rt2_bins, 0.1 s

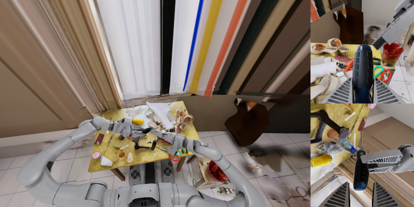R 375 -63 354, 57 76 -32, -33 57 75, 42. L 405 21 313, 10 -81 -58, -99 -14 2, 34. Camera -77 -61 1121, 69 -3 -72, -6 -100 -3

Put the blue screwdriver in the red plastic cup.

0 131 132 127 128 128 128 135 128 128 128 128 128 128 216
